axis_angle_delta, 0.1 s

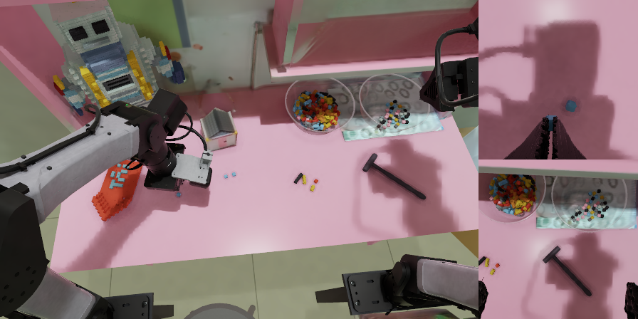R 281 -350 308, 48 1 -88, 2 -100 0, 94. L 269 142 53, -3 -13 -99, -97 23 0, 6. Camera 2 24 704, 43 -4 -90, -9 -100 0

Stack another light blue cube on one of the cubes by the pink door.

right position: 0.0 0.0 0.0
left position: 0.4 -3.6 1.1; rotation: 0.00 0.04 1.00 9.0; gripper: 0.2
